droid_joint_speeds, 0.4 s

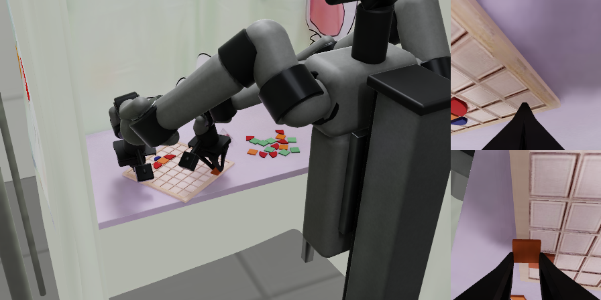R joints -50 -7 -81 -66 -36 45 -83, 428 77 26, -1 -26 -97, 89 43 -13, 24. L joints -36 37 -37 -71 -115 -53 -12, 539 274 18, 36 -3 -93, 9 100 0, 0. Camera -724 656 867, 76 -40 -52, -46 -89 0

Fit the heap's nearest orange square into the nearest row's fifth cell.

[-0.04, -0.06, -0.04, 0.10, 0.11, -0.02, 0.07, 0.79, 0.01, 0.02, 0.00, -0.03, 0.01, 0.02, -0.01, 1.00]
